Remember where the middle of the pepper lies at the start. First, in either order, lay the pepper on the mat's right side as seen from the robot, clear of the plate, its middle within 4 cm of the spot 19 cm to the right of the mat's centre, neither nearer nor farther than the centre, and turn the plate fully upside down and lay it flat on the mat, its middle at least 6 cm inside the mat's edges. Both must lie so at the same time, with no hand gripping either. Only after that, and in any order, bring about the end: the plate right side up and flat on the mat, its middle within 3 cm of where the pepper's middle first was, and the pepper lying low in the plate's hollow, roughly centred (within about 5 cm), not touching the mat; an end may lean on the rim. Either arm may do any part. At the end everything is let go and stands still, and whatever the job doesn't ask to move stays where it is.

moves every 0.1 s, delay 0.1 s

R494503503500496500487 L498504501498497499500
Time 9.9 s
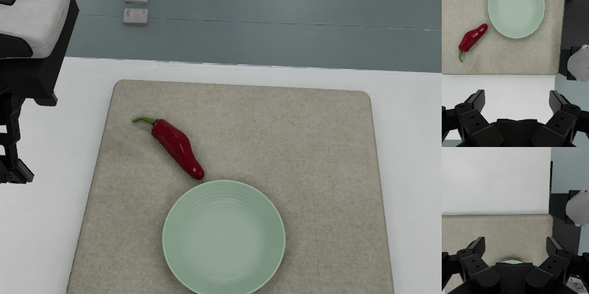C560 R574607296498600497493497400085e564548179 L451602308503600500493500400085e438549190

R489506506500492500487 L497508502496493498500
R473513514500482500489 L492520506490484495500
R459522521500473500500 L488531509485475491500
R443532529499463501500 L484544513478466487500
R433540534498456501500 L481553516474460485500
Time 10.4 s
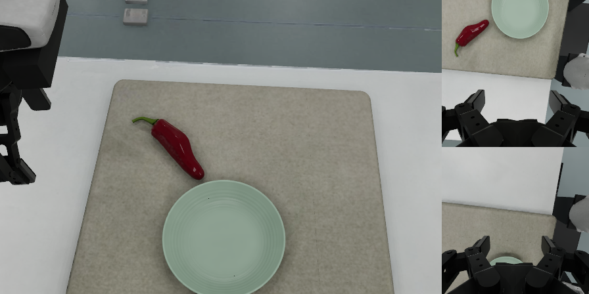C560 R567608300500600499511499401072e566547182 L448606309507600494508494401085e439547194

R427545537497453501500 L479556518471457484500
R425546539497451502500 L480555520470456484500
R424545539497451502500 L480553522470456484500
R425541540497451502500 L481550522471456484500
R425538541497451502500 L483545521473459485500
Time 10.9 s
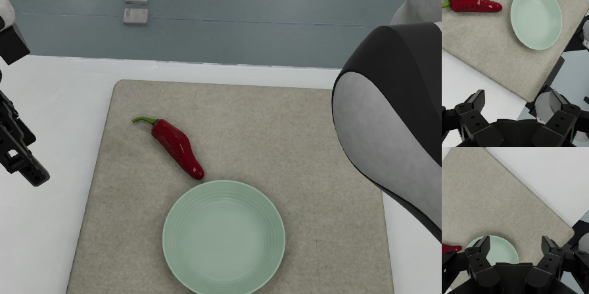C560 R542623313502600500566499425072e569542198 L440627314535590474552459425085e440541216

R424537542497451502500 L484540519475462486500
R424538543497451502500 L489529515480471489500
R424539543497451501500 L493520512485479491500
R424540544497451501500 L498508508490487494500
R424541544497451501500 L501500506494493496500
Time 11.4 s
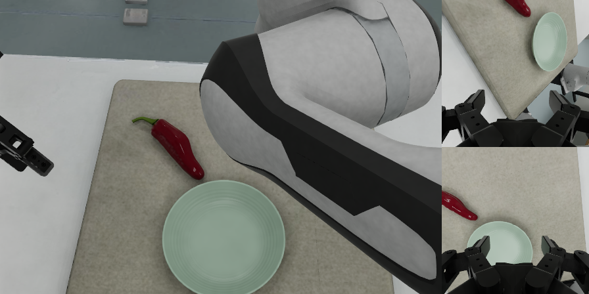C560 R515635327501600501598500479072e562540221 L435642319557577472567436462085e436540236

R424541545498450500500 L502496504496496498500
R425541546499450500500 L502495503497497498500
R432538543499454499500 L503496502498497498500
R438535541500458499500 L503497501498498498500
R453527533500468498500 L502499501498498498500
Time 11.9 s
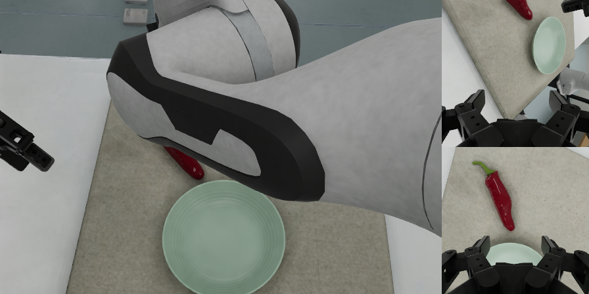C560 R491647340499600500594501535072e552546243 L435642320559576472568435466085e436541238

R465521527500476499500
R480513518500485498500
R491506511500491498500
R497503506500495498500
R500501503500497498500
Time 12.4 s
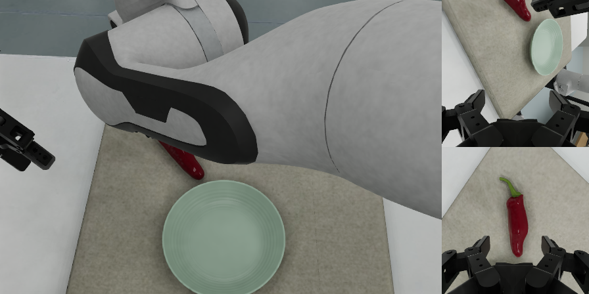C560 R478655349498600500580501560072e545554255 L435641320560574471567433469085e435541239

R501502501500497498500
R501503501499498498500
R500503500
R499503501
R499502502
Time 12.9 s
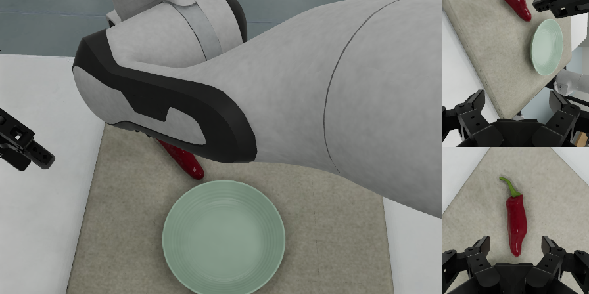C560 R478655349500600500579501561072e545554256 L435641321560574471567433469085e435541239

R499502502
hold
hold
hold
hold
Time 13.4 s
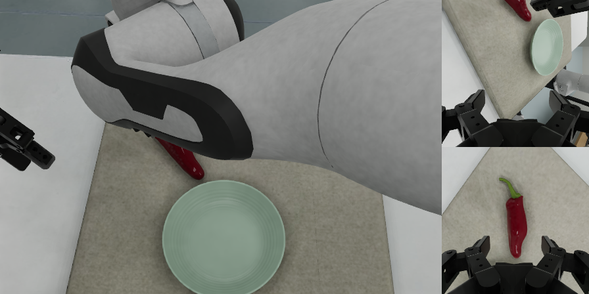C560 R478655349500600499579501561072e544555257 L435641321560574471567433469085e435541239

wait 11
R500507500500499500500
R500514501
R498531502500497500500
R497548504501495500500
R496556506501495500500
R496559505501496501500
R497545504
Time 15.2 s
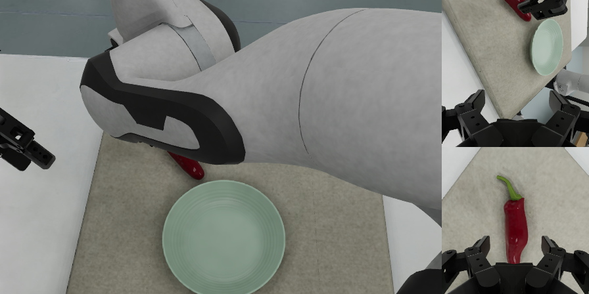C560 R478666350501600499577500564072e543558260 L435641321560574471567433469085e435541239

R498530503
R499514502
R500504502
hold
hold
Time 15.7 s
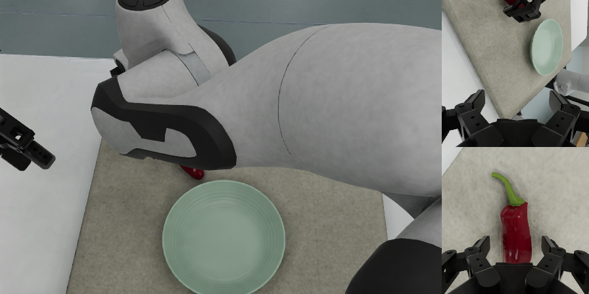C560 R477676351500600498576501565072e541562265 L435641321560574471567433469085e435541239

hold
R501501499
R501502498
R502501498
R501500498
